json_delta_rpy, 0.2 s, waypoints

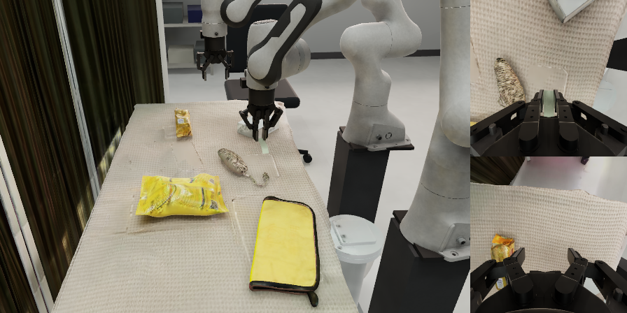R 505 -488 151, 0 0 -100, -99 -12 0, 72. L 375 -115 94, 0 0 -100, -98 -18 0, 17. Camera 507 967 641, -4 -87 -50, -100 5 0

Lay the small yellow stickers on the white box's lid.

{"right": {"position": {"x": 0.1, "y": 0.0, "z": 0.1}, "rotation": {"roll": 0.1, "pitch": 0.0, "yaw": -0.1}}, "left": {"position": {"x": 1.3, "y": 1.7, "z": -0.6}, "rotation": {"roll": 0.0, "pitch": 0.1, "yaw": -0.5}, "grip": 0.00}}
